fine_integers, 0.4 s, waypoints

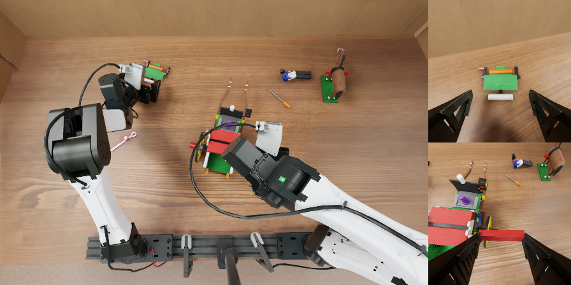R 247 -103 173, 60 -15 -78, -16 -99 7, 65. L 558 260 40, 85 -32 -42, -35 -94 0, 92. Camera 59 26 791, 32 0 -95, -2 -100 0
24650,-10265,17345,28565,-1914,9819,6500,55813,26040,3980,24566,-4461,15785,9161

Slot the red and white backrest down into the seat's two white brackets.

26792,-2512,21426,26435,-3128,14447,2468,55817,26023,4002,24550,-4453,15783,9142
